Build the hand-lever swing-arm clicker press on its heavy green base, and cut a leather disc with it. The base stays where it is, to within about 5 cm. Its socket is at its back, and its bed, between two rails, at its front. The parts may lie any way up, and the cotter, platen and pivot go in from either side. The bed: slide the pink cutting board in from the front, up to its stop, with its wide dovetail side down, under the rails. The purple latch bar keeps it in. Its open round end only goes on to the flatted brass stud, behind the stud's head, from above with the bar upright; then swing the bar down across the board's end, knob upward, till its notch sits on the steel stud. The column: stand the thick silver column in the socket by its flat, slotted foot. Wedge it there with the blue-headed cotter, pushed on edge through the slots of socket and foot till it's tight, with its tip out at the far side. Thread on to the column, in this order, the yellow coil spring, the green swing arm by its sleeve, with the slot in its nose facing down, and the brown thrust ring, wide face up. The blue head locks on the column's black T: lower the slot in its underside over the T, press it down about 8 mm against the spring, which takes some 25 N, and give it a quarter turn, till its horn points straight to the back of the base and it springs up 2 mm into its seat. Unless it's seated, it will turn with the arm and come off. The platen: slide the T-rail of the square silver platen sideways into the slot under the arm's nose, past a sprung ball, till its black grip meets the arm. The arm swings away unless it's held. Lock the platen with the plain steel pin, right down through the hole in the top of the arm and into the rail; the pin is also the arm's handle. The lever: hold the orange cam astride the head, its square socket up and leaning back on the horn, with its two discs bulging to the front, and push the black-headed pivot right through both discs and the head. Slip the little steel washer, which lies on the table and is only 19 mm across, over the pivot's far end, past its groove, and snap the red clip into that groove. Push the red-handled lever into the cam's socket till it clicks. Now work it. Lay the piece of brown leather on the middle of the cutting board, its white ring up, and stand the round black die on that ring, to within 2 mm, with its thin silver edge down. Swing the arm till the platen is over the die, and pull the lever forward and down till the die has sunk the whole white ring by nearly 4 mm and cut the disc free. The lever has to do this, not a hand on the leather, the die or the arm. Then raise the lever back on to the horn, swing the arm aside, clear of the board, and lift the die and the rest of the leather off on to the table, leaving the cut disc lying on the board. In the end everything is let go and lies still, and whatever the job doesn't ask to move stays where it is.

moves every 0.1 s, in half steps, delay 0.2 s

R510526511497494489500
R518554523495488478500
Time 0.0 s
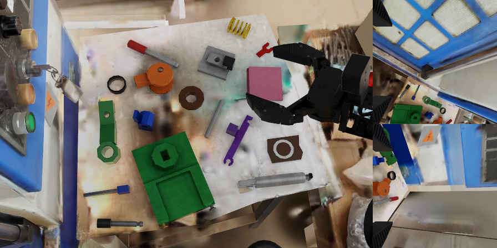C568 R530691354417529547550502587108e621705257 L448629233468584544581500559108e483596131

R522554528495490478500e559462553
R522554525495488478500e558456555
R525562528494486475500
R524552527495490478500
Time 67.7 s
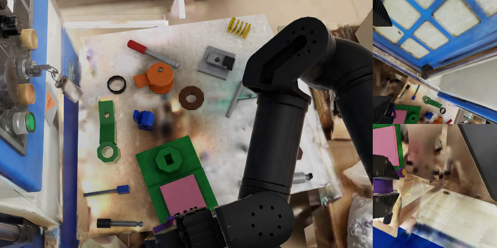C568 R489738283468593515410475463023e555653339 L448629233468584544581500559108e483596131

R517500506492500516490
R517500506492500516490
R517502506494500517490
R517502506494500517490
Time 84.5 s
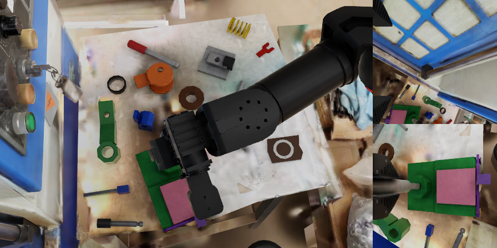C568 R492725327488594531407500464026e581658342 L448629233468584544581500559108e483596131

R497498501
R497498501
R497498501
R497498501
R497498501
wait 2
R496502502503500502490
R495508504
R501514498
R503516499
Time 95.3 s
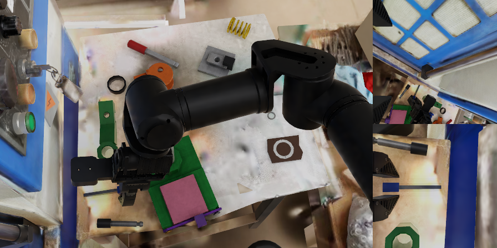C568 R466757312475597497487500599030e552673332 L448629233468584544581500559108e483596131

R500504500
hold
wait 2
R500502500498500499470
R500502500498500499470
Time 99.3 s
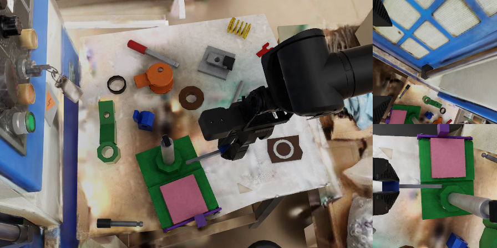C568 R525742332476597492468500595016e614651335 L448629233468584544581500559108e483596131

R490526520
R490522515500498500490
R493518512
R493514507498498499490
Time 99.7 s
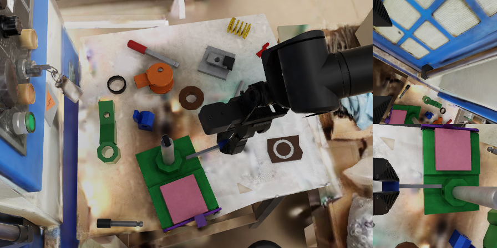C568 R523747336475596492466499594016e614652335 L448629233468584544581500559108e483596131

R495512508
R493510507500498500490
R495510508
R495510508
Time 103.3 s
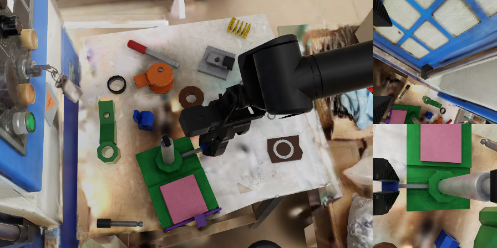C568 R513752336474596489463500593016e605657338 L448629233468584544581500559108e483596131

R489498495501500503490
R478498491
R473500490498500503490
R471500489
R471500489498500503490
R471500489
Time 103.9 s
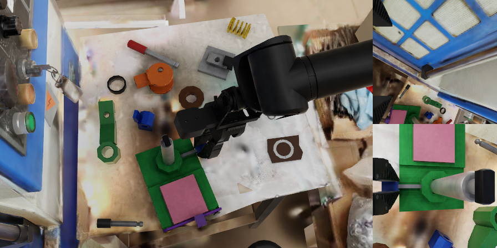C568 R509752334473596489464501593016e602658338 L448629233468584544581500559108e483596131

R483498494501498503514
R492498497501498503511
R498498499500500500509
R502502504
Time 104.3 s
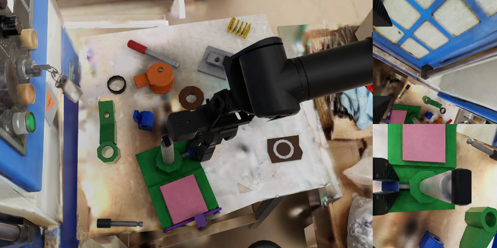C568 R505751332471595488463500593023e600659339 L448629233468584544581500559108e483596131

R500500504
R499500509
R499500509
R513500513
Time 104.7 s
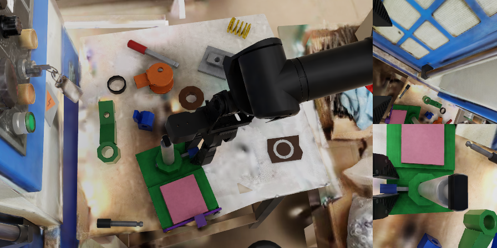C568 R505752331472595488463501593026e600659339 L448629233468584544581500559108e483596131

R526500519
R538502519
R541506514
R528508508501500498481
R515508502501500498481
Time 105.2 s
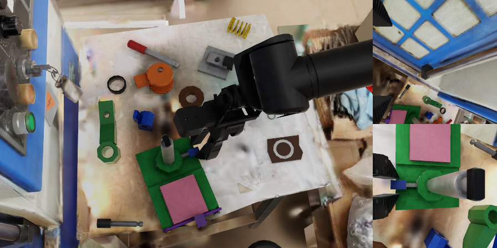C568 R510751335470595488463500593026e604657338 L448629233468584544581500559108e483596131

R508506498500500500487
R506506501500500500492
R506506501501500498492
R506506501501500498492
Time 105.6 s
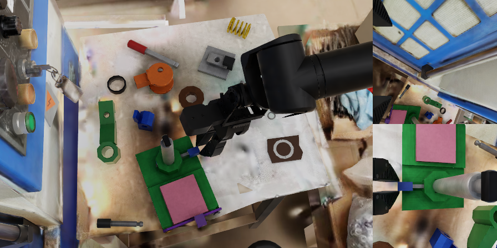C568 R511751335470595488463500593016e606656337 L448629233468584544581500559108e483596131

R497506498
R488506493
R484506492
R484504492
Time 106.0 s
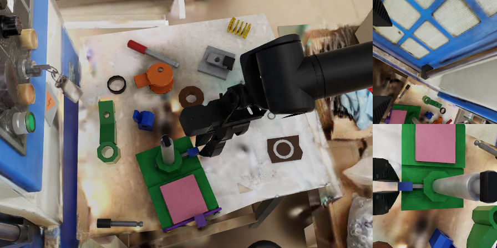C568 R510751334470595489463499593016e605657337 L448629233468584544581500559108e483596131

R485504493
R482504491
R476504490
R476504490
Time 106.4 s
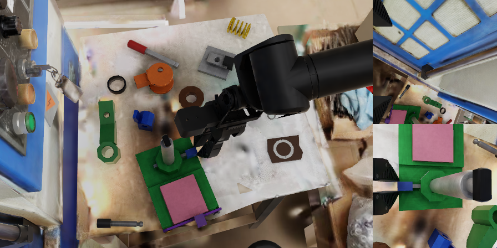C568 R510751334472595489464500593016e603658338 L448629233468584544581500559108e483596131

R478504491
R480504490
R487504494
R493504496
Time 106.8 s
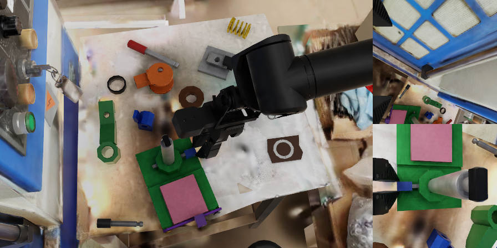C568 R509751334472595489464500593016e603658338 L448629233468584544581500559108e483596131

R498504499
R501504498
R499504497
hold
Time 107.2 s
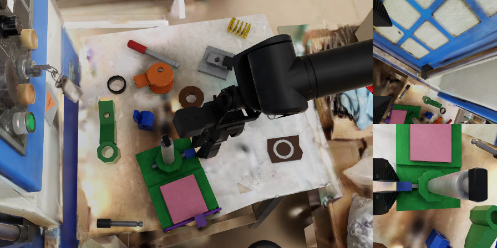C568 R509751334471595489464500593016e603658338 L448629233468584544581500559108e483596131

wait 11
R495504497
R492504495
R487504494
R484504492
R485504493
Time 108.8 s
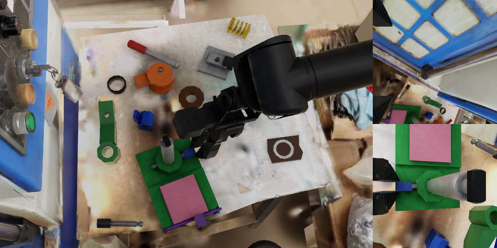C568 R508751334471595489464500593016e603658338 L448629233468584544581500559108e483596131

R489504495
R495504497
R501504498
R504504500
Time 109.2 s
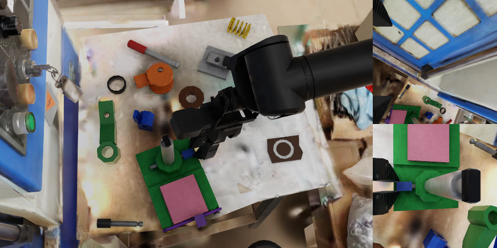C568 R508751334471595489464500593016e602658338 L448629233468584544581500559108e483596131

R508504503
R508504503
R508504503
R506504501
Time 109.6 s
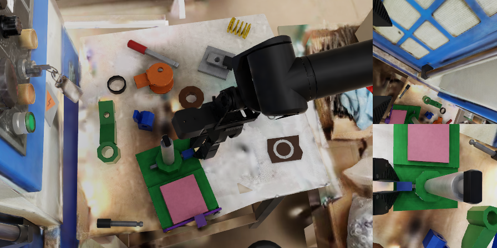C568 R508751334470595489463500593016e603658338 L448629233468584544581500559108e483596131

R506504501
R506504501
R506504501
R506504501
R504504500
R504504500
R504502500
R504502500
R504504500
R504504500
R503502499
R503502499
R504502500
R504502500
R497504498
R492504495
R485502493
R482502491
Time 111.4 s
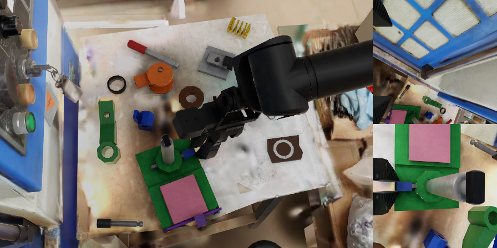C568 R508751334471595489463499593016e603658338 L448629233468584544581500559108e483596131

R482502491
R484504492
R484504492
R487502494
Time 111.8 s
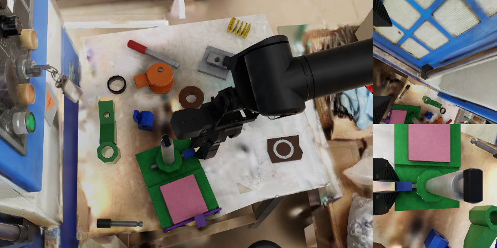C568 R508751334472595489464500593016e602658338 L448629233468584544581500559108e483596131

R493502496
R497502498
R503502499
R504502500
R503502499
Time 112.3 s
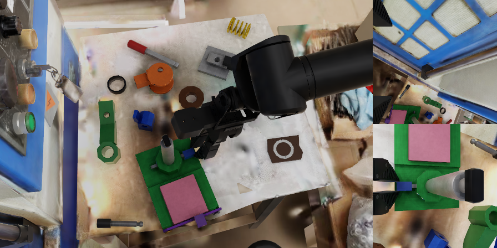C568 R508751334471595489463500593016e603658338 L448629233468584544581500559108e483596131

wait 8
R497502498
R489502495
R484502492
R478502491
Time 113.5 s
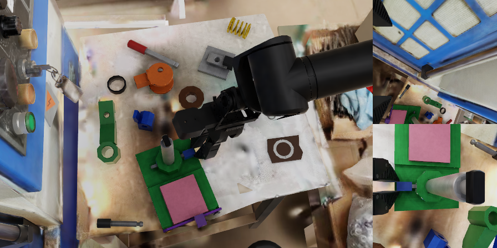C568 R508751334471595489463500593016e603658338 L448629233468584544581500559108e483596131

R478502491
R479502492
R484502492
R489502495
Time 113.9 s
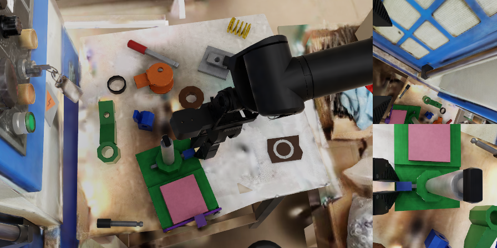C568 R508751334472596489464500593016e602658339 L448629233468584544581500559108e483596131

R492502495
R497502498
R500502500
R504502500
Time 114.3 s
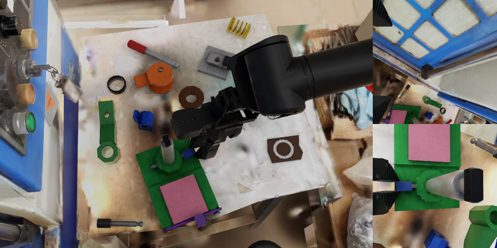C568 R508751334471595489464500593016e602658338 L448629233468584544581500559108e483596131

hold
hold
hold
hold
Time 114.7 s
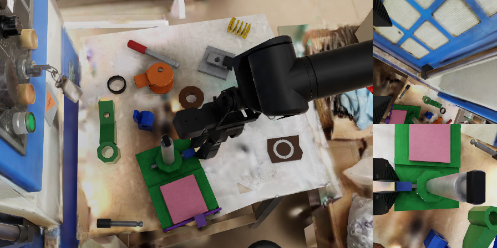C568 R508751334470595489463499593016e603658338 L448629233468584544581500559108e483596131

hold
R495500497
R490500496
R490500496
R485500493
R481500493
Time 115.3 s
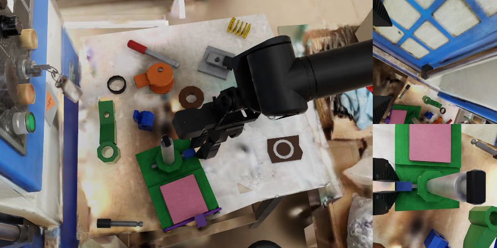C568 R508751334471595489463500593016e603658338 L448629233468584544581500559108e483596131

R481500493
R481502493
R481502493
R481502493
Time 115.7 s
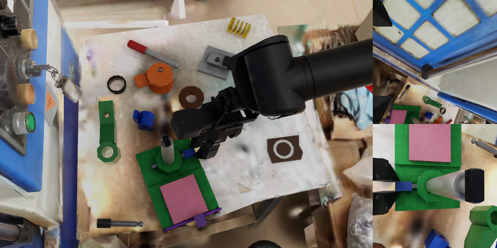C568 R508751334472595489464500593016e602658338 L448629233468584544581500559108e483596131

R481502493
R481502493
R481502493
R481502493
R481502493
R481502493
R481502493
R481502493
R481502493
R481502493
R481502493
R481502493
R490502496
R500502500
R500500500499498502514
R498500499500500500509
R498500499500500500506
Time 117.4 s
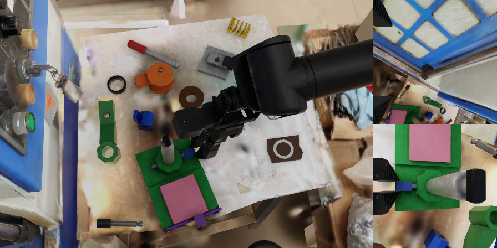C568 R508752334471595489463500593017e603658338 L448629233468584544581500559108e483596131

R492494502
R492494502
R489494503
R500494507
R512494510
R512496507
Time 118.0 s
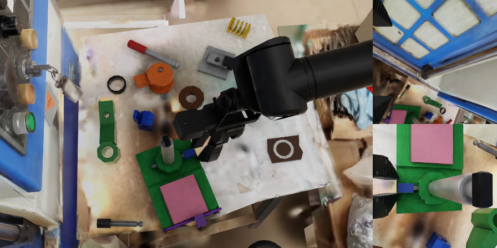C568 R509752334472595488463501593023e603658338 L448629233468584544581500559108e483596131

R499496502
R494494499501500503484
R493494500501500503483
R494496501499500502488
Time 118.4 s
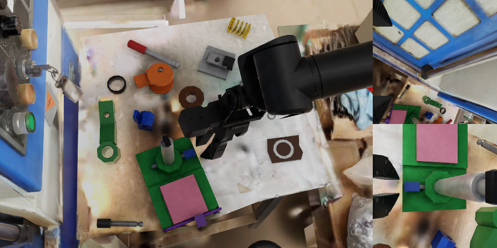C568 R511752335472595489463500593019e605657338 L448629233468584544581500559108e483596131

R494496501
R493496503
R493494503
R493494503
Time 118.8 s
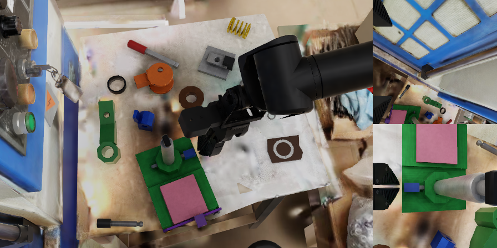C568 R511752334472595488463501593004e605657338 L448629233468584544581500559108e483596131

R494496501
R487496499
R479494496
R476494497
R477492500
R476490501
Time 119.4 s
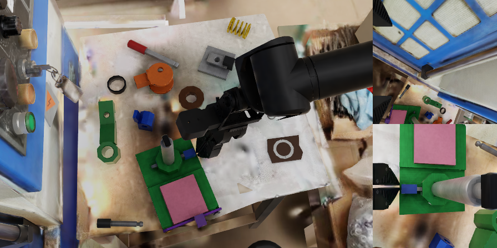C568 R510753333472595487463502593004e603658338 L448629233468584544581500559108e483596131

R474488500
R476486504
R481486507
R482486505
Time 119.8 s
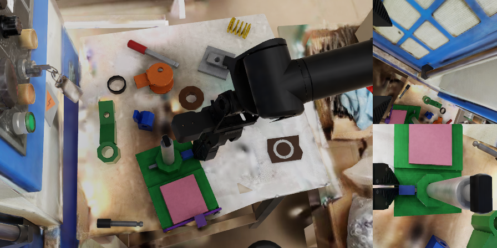C568 R509754332473596488463502593004e601659338 L448629233468584544581500559108e483596131

R487486509
R492486509
R498486511
R497488508
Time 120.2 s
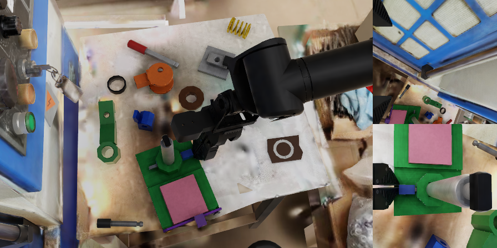C568 R509753333473595488464502593004e602658338 L448629233468584544581500559108e483596131

R494490506
R492492502
R492492502
R491492504
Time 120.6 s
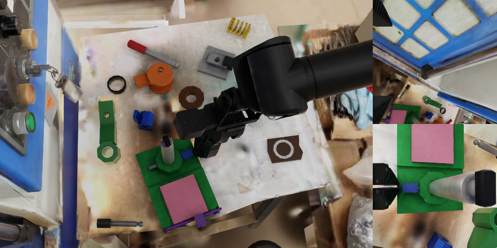C568 R509752333472595488463501593004e603658338 L448629233468584544581500559108e483596131

R491492504
R492492502
R492492502
R492492502
R492492502
R491492504
R492494505
R493494503
R493494503
R495494504
R495494504
R495494504
R493494503
R493494503
R496496502
R496496502
R496496502
R494496501
R494496501
R496496502
R496496502
R496498502
R497498501
R497498501
R497498501
R497498501
R497498501
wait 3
R508466505
R519434512
R523448543503508511506
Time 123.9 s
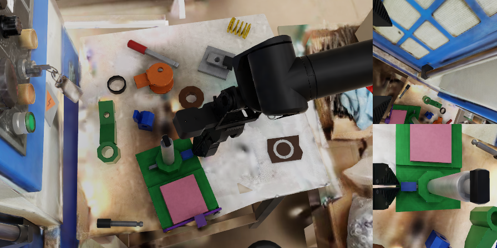C568 R510750333472595487463501593004e605656337 L448629233468584544581500559108e483596131

R527480562503516518506
R541502563501518513505
R538510564500518512510
R540516565499520513509
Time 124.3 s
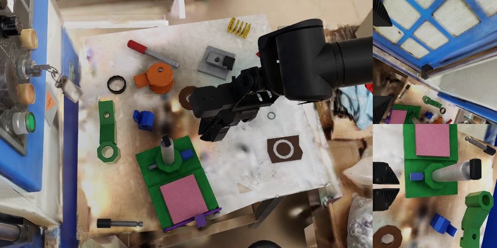C568 R513742343461592491471496596007e615651334 L448629233468584544581500559108e483596131

R544520565500520512506
R544520561499518513510
R543520563499520513509
R548522563498520511506
